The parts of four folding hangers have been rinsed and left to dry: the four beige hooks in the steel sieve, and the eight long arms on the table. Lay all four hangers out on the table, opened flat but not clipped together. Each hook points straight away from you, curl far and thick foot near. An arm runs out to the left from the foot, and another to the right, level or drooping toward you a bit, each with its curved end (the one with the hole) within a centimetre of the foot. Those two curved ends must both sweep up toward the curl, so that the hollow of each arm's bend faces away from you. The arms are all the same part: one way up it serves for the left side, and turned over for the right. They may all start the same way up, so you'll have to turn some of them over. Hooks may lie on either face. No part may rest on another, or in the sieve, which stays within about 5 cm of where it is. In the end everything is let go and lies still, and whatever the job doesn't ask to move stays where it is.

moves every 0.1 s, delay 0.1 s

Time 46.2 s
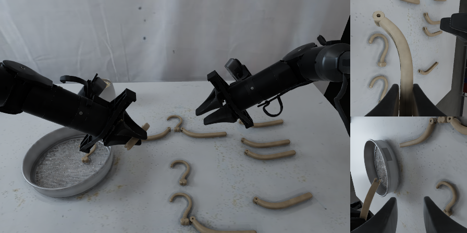C541 R521588357423564506564577506029 L487585335573566517568427494011

R572532510545449469500 L493539483537549526490
R576530508540447469500 L492537484536551524490
R579528507536445469500 L491535485535552524490
R576525504529448471500 L491532486531549521490
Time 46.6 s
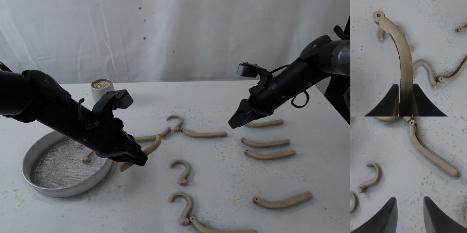C541 R543598361443582505558536573029 L487595330560579510562462431011

R571522503524451473500 L491529488528546519490
R553520501516462480500 L494527488519536514490
R538519501511470485500 L496525488513528511490
R518517501506481492500 L499523488505516507490
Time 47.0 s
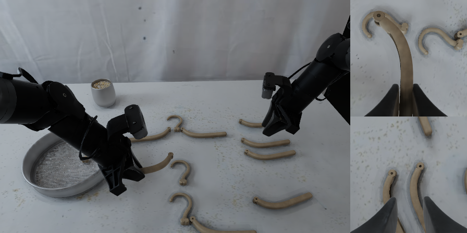C541 R562604362462593503519504598029 L485603328549587509523496403011

R507516502504489496500 L500521488501509504490
R502512503503495498500 L499516490499504502490
R501509503502497498500 L498512492
R501507501 L498508493
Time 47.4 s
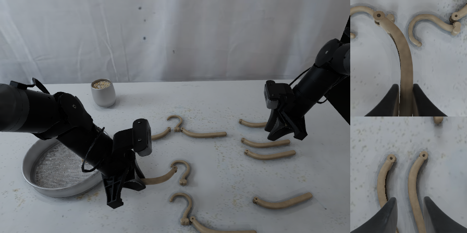C541 R565607362465594502507500600029 L486608325546588506511501401011

R502506500 L498506494
R502505501 L498505494497499501490
R502504501 L498505495497499501490
R502504501 L499505495497498501490
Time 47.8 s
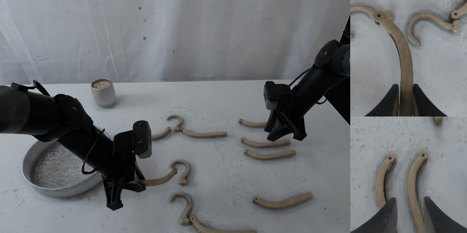C541 R565608362465594502507500600029 L486608325546588506510502401011

R502503501 L498504496
R502503500 L498503497
R502502500 L499501498
hold
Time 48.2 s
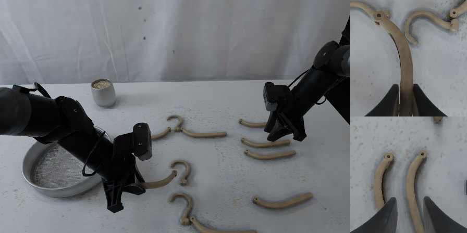C541 R565609363466594503505499600029 L486609324546589505512500401011

hold
hold
hold
R498502500 L498503501500500499490
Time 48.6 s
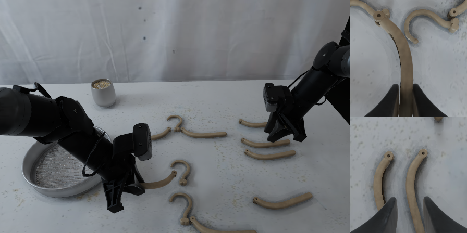C541 R565609363467594503505499600029 L486610324545589505512499401011

R497504500500501501500 L497507502
R495512500 L496513502501500498490
R493520501499501502500 L497517503501499497490
R490524501 L498516504
R489526501 L500514503
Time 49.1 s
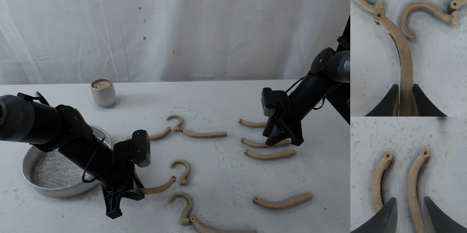C541 R564613362467594502506500600029 L485614323547588505511499401011

R491518501 L503508504
R493511502 L506503504
R496504502 L505501503
R497501502 L505499503
